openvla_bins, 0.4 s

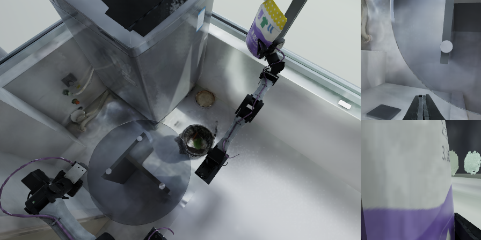R 448 -436 1013, -43 -90 0, 89 -43 17, 48. L -453 249 836, 2 -9 100, 80 60 4, 0. Camera 1116, 0 -39 -92

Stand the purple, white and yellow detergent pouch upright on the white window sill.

131 131 143 125 130 128 27 128 128 128 128 128 128 0
